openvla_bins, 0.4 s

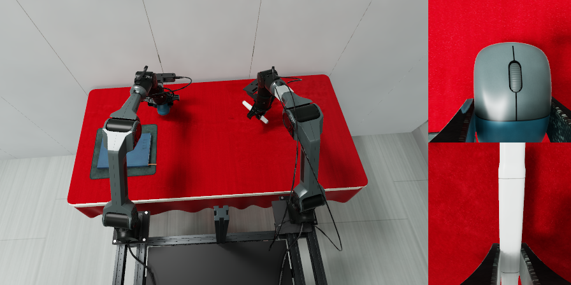R 201 -121 1106, 3 48 88, 74 -60 31, 16. L -229 -170 1133, 1 26 97, 100 -3 0, 57. Camera 992, -2 -46 -89

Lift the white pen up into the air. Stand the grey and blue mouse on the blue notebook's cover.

109 135 122 123 124 138 24 108 147 118 128 128 128 126
